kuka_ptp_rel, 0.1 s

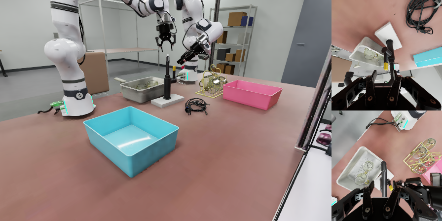R joints 45 9 39 -104 -14 115 -45, 108 82 332, 13 6 -99, 70 70 14, 64. L joints 15 -15 -57 -143 -75 112 -50, 228 84 262, -41 -66 -63, 83 -55 2, 54. Camera 990 -823 429, -64 65 -40, 71 70 1

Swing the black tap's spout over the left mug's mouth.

R: PTP_REL {A1 -0.02, A2 0.39, A3 -0.12, A4 -0.71, A5 -0.33, A6 1.01, A7 0.18}
R: GRIP(64.3)
L: GRIP(54.0)
